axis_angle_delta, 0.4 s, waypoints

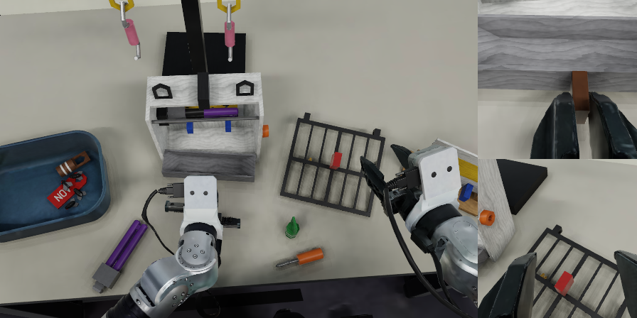R 293 -203 183, 89 28 -36, 30 -95 0, 43. L 324 41 29, 87 -10 -49, -12 -99 -1, 8. Camera 64 3 709, 41 -2 -91, -6 -100 0

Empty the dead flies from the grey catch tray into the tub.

right position: 0.1 0.0 -0.1; rotation: -0.61 0.27 0.74 0.6; gripper: 4.4
left position: 1.4 0.1 -0.2; rotation: -0.01 0.05 1.00 3.4; gripper: 0.0
